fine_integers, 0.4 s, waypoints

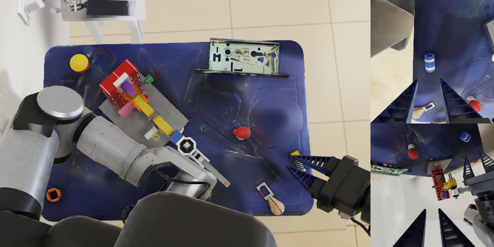R 288 -188 229, 22 82 -52, -91 37 20, 24. L 163 -12 87, 0 -2 -100, 90 44 -1, 41. Camera 138 -1 1166, 18 5 -98, 28 -96 0
28819,-18804,22931,-11591,19455,8861,2396,16321,-1216,8737,16526,26611,-241,4142

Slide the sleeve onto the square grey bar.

28842,-18809,22955,-11596,19453,8860,2425,16511,-1058,7023,15981,26970,-31,4186
